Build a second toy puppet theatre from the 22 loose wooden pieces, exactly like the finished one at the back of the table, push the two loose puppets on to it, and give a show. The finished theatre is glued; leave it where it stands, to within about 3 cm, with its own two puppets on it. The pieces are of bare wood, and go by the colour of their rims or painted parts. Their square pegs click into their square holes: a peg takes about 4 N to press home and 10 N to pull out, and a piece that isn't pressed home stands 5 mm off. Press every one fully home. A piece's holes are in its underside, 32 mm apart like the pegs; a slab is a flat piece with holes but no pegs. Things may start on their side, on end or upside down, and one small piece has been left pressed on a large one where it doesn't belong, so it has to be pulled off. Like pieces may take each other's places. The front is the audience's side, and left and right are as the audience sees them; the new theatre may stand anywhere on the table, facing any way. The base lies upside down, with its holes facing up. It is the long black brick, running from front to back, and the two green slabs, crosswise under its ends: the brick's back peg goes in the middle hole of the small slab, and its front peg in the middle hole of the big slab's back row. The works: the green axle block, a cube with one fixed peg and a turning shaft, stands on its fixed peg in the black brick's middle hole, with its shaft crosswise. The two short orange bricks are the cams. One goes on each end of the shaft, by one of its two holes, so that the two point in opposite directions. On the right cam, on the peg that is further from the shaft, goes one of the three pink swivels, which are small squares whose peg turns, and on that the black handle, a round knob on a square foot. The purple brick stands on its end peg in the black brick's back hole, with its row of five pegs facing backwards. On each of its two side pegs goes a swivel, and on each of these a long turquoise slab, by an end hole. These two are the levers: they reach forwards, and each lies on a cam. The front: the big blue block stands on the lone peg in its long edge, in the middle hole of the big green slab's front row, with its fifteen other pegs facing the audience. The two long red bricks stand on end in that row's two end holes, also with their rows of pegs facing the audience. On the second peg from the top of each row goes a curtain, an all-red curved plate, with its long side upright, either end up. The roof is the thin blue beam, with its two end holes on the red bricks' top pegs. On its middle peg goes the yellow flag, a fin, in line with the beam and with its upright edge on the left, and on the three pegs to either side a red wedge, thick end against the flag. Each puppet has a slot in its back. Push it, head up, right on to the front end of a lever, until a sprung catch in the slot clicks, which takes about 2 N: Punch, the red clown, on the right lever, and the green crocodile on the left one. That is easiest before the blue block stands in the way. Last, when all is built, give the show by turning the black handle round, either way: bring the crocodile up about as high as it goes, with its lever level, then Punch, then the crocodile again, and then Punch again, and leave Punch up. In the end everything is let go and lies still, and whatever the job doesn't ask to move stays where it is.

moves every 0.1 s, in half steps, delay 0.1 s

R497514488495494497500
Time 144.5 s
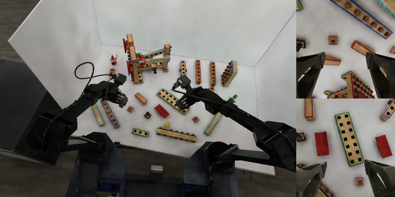C560 R545701362485590541416511446068 L457710365506598518410498543068

R496532476490486492500
R495544462487478487500
R495550454486472485500
R493556444484466483500
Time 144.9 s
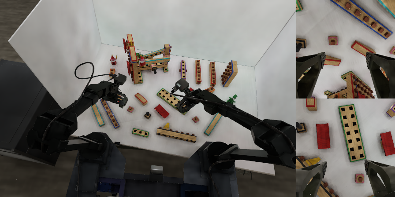C560 R546706358487593535422512439068 L457710365506598517410498544068

R495554444482464484500
R496554439482464484500
R500552438482466484500
R501550436482464484500
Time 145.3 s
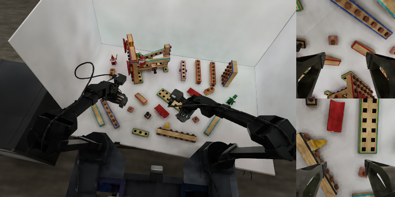C560 R546715349491597522438512422068 L457710365506598517410498544068

R506548437480462484500
R508544437480462486500
R510542436480464486500
R506528454486478491500
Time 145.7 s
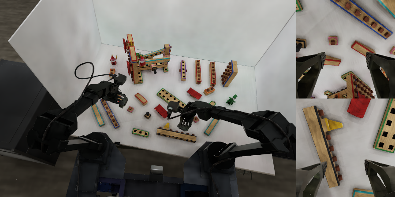C560 R547723338496599510459507409068 L457710365506598517410498544068

R510526457488480491500
R509526459488478493500
R509526459488476493500
R505518470491484496500
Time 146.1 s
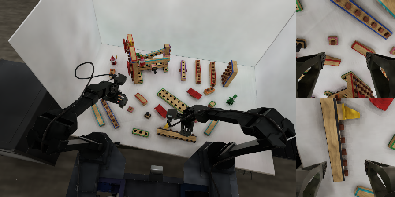C560 R549728332501600502472502404068 L457710365506598517410498544068

R505520478495492497500
R501522487
R501522487498496499500
R500520492
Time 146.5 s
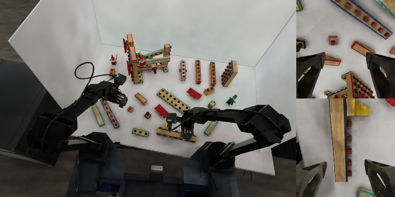C560 R550731329502600499476500403068 L457710365506598517410498544068

R500518490
R502518489498496499500
R502518489498494499500
R500512492
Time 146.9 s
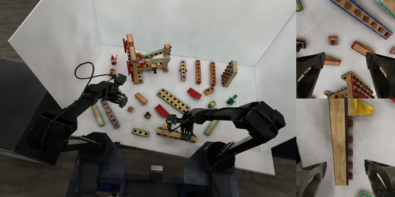C560 R550734329502600499477499403068 L457710365506598517410498544068

R502508491
R502504491
R500502492
R501500494
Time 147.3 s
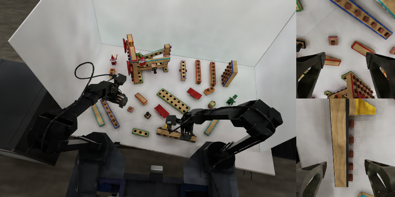C560 R550736329502600499478499402068 L457710365506598517410498544068

R501500494
R500502492
R501500494
R502502491
R500500492
R500500492
R502502491
R500500492
R502502491
R500500492
R501500494
R501500494
R501500494
R501500494
R501500494
R501500494
R501500494
R500500492
R502502491
R501500494
R500500492
R494508491
R491516488
R489522486
R489522486
R492526492
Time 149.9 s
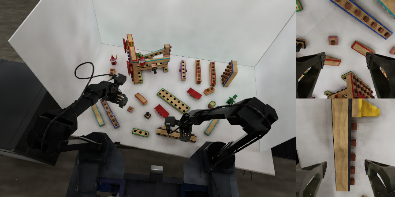C560 R548738328502600498478499402068 L457710365506598517410498544068

R496528493
R498522492
R499518494
R500518492
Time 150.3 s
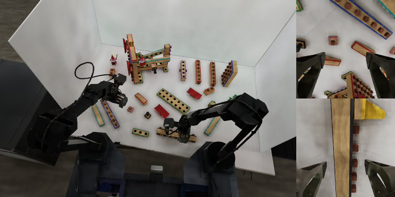C560 R548743328502600499479499402068 L457710365506598517410498544068

R502518491
R502516491
R502516491
R502516491
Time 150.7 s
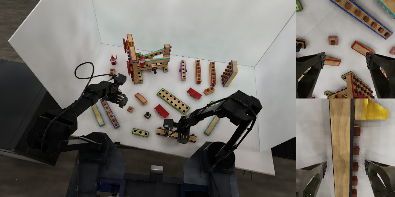C560 R547746328502600499478499402068 L457710365506598517410498544068

R500512492
R500506492
R500502492
R500500492
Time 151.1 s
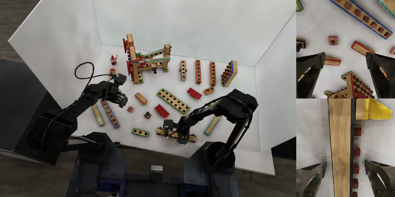C560 R547747328502600499478499402068 L457710365506598517410498544068

R502502491
R500502492
R500502492
R502502491
R502502491
R502502491
R502502489
R504502489
R502502491
R502502491
R502502491
R502502491
R500502492
R502502491
R502502491
R501500494
R502502491
R502502491500498498460
R501502494500498498460
R502502489500498498460
R501502487498498499460
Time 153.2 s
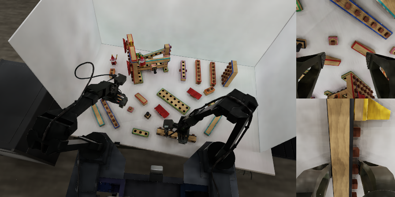C560 R547747328502600499478500402043 L457710365506598517410498544068

R502502489498498499460
R502502489498498499460
R503502487
R502502489
R504502489
R500500490
R502502489
R502502489
R502502489
R502502489
R502502489
R504502489
R502502489
R500490490 L508498500497502497486
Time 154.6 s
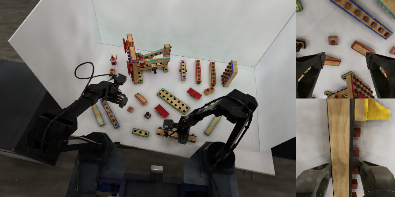C560 R547747328502600499478500402043 L457710365506598517410498544068

R500478492500498500490 L516498500492504494486
R497468495 L523494501490506492492
R495464503504496501490 L525492500490506492500
R496464507506494501490 L524490505492504492500
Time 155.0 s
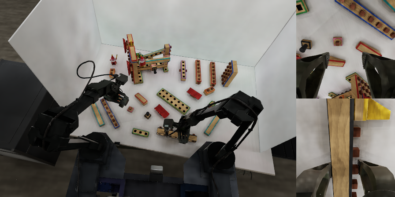C560 R548744328503600499478500402043 L460710364509599512412502547054

R494466510506494501490 L523490503493506489500
R493466514509494502490 L523490501491506490500
R491464514509494502490 L523490501491504490500
R489468515507494503490 L521490503494504491500
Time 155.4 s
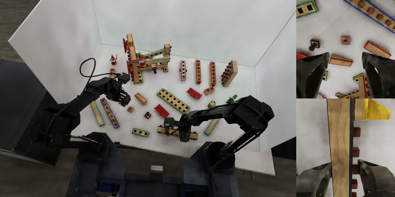C560 R548739329503600502481503402043 L464709363515599507414510550054

R488470519509492502490 L522490505494504491500
R489472525513490501490 L524486505493506489500
R490470529515490501490 L528486504493506487500
R490470529516488500490 L530486503493508487500
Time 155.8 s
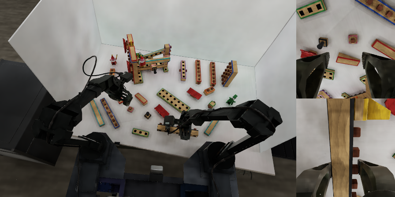C560 R548735332503600507485507401043 L468708363520598501416517552054

R488470529517488502490 L528486504493508487500
R489476523513490503490 L523488503495506489500
R487474524513492503490 L521486503495504489500
R488470527515492503490 L524484505495504489500
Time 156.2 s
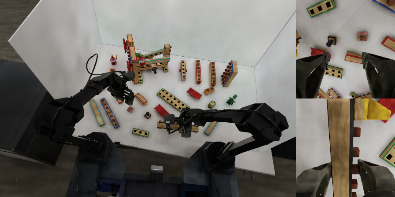C560 R548731336503599515490515402043 L473707363527596496420525555054

R488468529517492502490 L528482506495508487500
R488466529516490500490 L528482506497508486500
R488466529516490500490 L528482504497508486500
R487472526515492501490 L523484503495506489500
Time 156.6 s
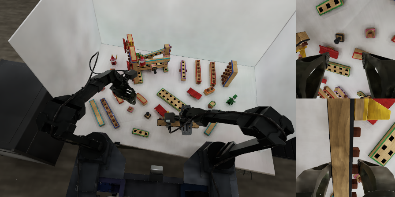C560 R548727340503597522495523403043 L477705363533594491425532558054

R487470526515492501490 L522484505495506489500
R487468526517492502490 L524482505497506486500
R488464527517492502490 L526480506499506486500
R487464526517490502490 L526480506499508486500
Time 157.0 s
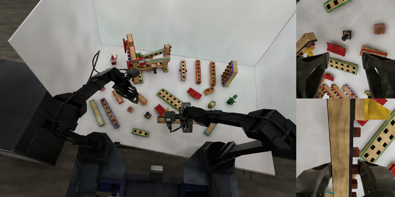C560 R548723344502595530499530405043 L481703363539591487430538560054

R489464525516492500490 L526480506496508484500
R487466526517492502490 L524480505497508486500
R486464526517492502490 L522478507499506486500
R487462526517494502490 L524478507499506486500
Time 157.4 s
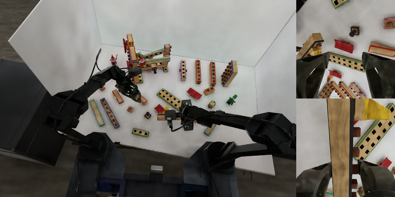C560 R548719348502593538503538408043 L485700363545588483436545562054

R487460526517494502490 L524478507499506486500
R487460526517494502490 L524478507499506486500
R487460526517494502490 L523476509500506484500
R487460526516492500490 L524476507500508484500
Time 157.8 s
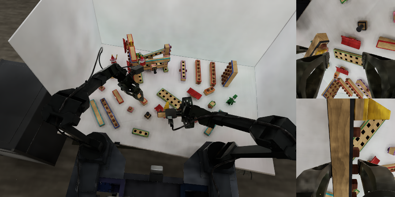C560 R548714351501589546506545411043 L490698364550584480442550564054

R488470517511496502490 L516480507500506490500
R488470517511496504490 L516480507500504490500
R488464519515496503490 L518478506501504487500
R489458521517494502490 L522476507501506485500
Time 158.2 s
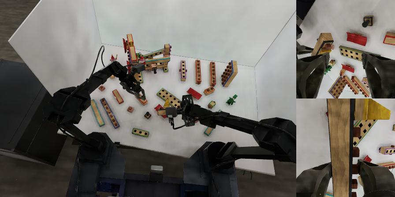C560 R548710354500586551509550414043 L492696364554581478447554565054

R487456522517494502490 L520476508501506485500
R487456524517494502490 L520476508500506484500
R489458523517494502490 L520474508500506484500
R488464517513496503490 L516476509501504487500
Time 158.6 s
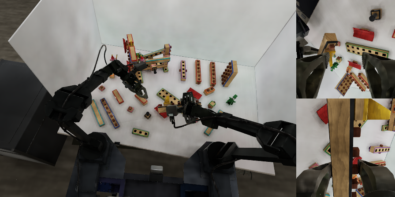C560 R548705357499582558512557419043 L496693365559576475454558567054

R490462517513496503490 L516476509503504487500
R490458517515496503490 L516476507503506487500
R488454519517496504490 L518472508503506485500
R488454519517496504490 L520474506501508485500
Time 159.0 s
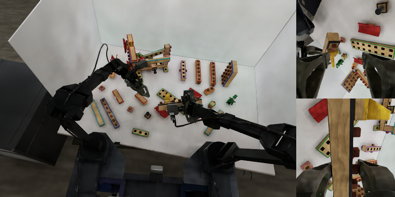C560 R548701359499578563514562423043 L499690365563573473460561568054

R488454519517496504490 L520472508502506483500
R490454519517496502490 L518472508502506483500
R489460515515496503490 L516474509503504487500
R488450517519496502490 L526460513503508477500
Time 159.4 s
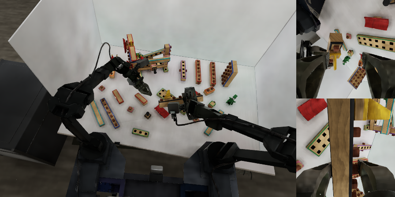C560 R548696362498572569516568429043 L502688366567568471467563570054

R489432525525496502490 L539444516506512466500
R490446519519496504490 L536446512507512468500
R488466511511496504490 L525456511504508474500
R489480507505498503490 L519464510504506481500
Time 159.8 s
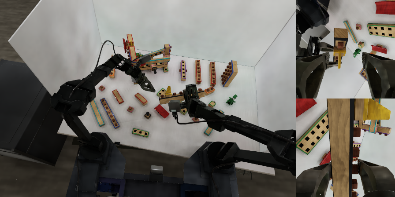C560 R548689364497566575518575436043 L507681367575558467481566573054

R491484504 L516468509504506483500
R491486504 L516470507505506485500
R491484504 L514472507505504485500
R489484505 L512474506505502486500
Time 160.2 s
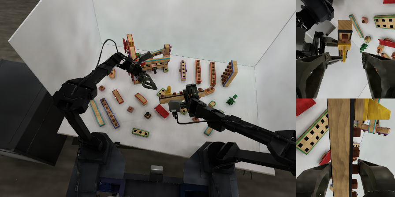C560 R548689364497566575518575436043 L510678368578552465489567574054

R489484505 L511480504504502489500
R493484506 L512486499503502493500
R489484505505500505490 L514488497503502493500
R491484504 L513494495503502495500
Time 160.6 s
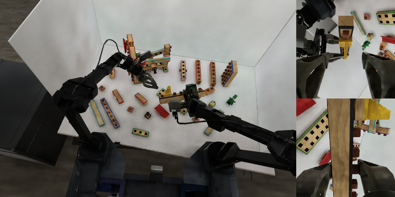C560 R548689364497565576518575436043 L511677369580549465491567574054

R491484504 L517492494503502495500
R490486502 L515492492
R490488502 L515492492503502493500
R491488504 L515494492503504495500
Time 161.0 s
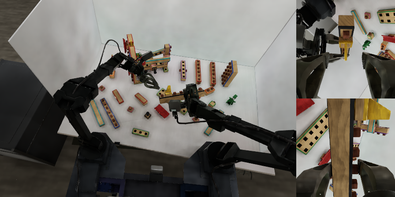C560 R548689364497565576517575436043 L513677369580549465492566574054

R490488502 L514496491
R490488502 L514496491
R490488502 L515494492501502494500
R490488502 L512494491501502494500
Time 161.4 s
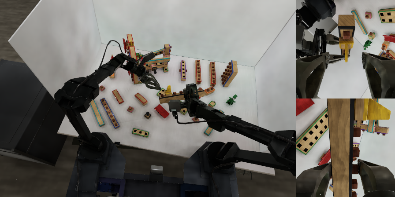C560 R548689364497565576517575437043 L515678368580549465493566575054

R490488502 L512496491
R490490502 L508496492
R490490502 L506496490
R490488502 L504494491
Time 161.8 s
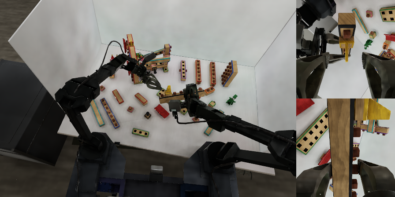C560 R548689364497565576517575437043 L516678368580548465493566575054

R490488502 L504494493
R492488502 L502494491
R490488502 L506494490
R490490502 L502494491
R490488502 L504492493
R490488502 L504492491
R488490503 L504494493
R490488502 L504492493
R490488502 L504494491
R491488504 L504494491
R490488502 L504494491
R490488502 L503492495
R490488502 L501492496
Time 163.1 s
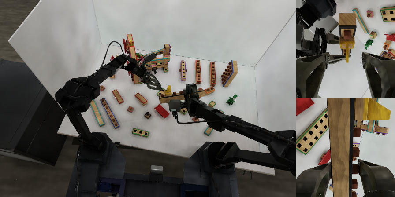C560 R548688365497565576517575437043 L516678368581547465494566575054

R490488502 L501494498
R490490502 L503492493
R492488502 L501492496
R490488502 L501494496
R490490502 L503496495
R490490502 L501494496
R490490502 L501492496
R490488502 L501494496
R491488504 L503494493
R488490503 L508504492498500499500
R488488503 L516512488496502499500
R490488502 L514512489
R490488502 L514512489494502499500
R490488502 L517516492493500497500
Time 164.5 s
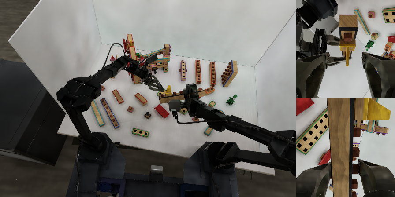C560 R548688365497565576517575437043 L518680366580547463494568573054

R490490502 L522520489494500499500
R490488502 L525516486
R490488502 L522512487
R490488502 L522508489
